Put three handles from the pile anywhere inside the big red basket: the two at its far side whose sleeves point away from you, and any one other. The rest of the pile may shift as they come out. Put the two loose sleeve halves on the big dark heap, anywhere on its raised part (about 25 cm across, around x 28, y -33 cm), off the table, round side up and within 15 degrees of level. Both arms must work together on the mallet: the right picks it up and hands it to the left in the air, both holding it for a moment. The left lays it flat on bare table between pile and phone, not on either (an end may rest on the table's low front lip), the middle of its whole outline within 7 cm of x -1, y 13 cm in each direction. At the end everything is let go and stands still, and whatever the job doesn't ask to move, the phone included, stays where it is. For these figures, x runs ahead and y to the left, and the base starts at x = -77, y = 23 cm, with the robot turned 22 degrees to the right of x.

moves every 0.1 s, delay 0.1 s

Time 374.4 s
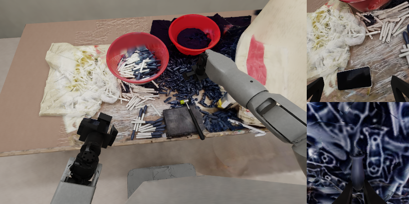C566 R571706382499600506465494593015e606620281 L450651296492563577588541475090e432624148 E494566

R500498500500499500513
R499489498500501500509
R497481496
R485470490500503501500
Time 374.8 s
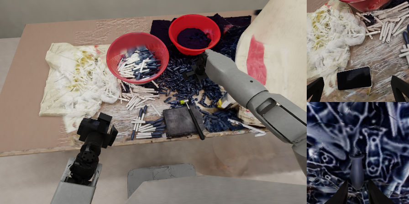C566 R570705382499600506465494593027e607620281 L450651296492563577588541475090e432624148 E494566

R478462486501505501500
R472473481501505501500
R469489479501503501500
R469498477500503501500
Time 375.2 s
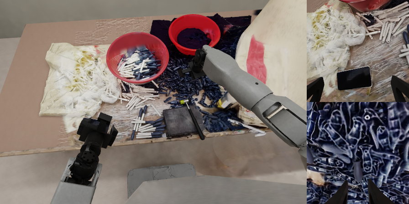C566 R562694377499600508471492595027e610620278 L450651296492563577588541475090e432624148 E494566

R479500482
R476498484499501501500
R473496483500503500500
R466495480501503501500
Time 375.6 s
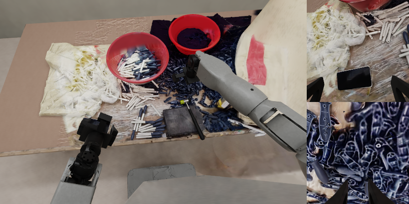C566 R554695370500600507475493597027e609623275 L450651296492563577588541475090e432624148 E494566

R474496485
R475499482499501501500
R474497482499503500500
R469496480500503501500
